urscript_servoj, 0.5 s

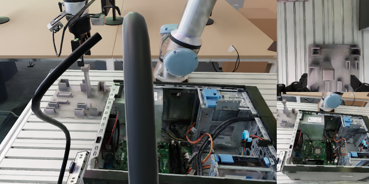R joints 2 -105 129 -113 -90 5, 147 -338 168, 0 0 -100, 100 -4 0, 87. Camera 916 -118 567, -82 -2 -57, -3 100 0
servoj([0.0397, -1.8389, 2.2558, -1.9775, -1.5655, 0.0830])
rq_move(1)

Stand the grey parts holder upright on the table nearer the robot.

servoj([0.0394, -1.8737, 2.1881, -1.8773, -1.5655, 0.0828])
rq_move(0)
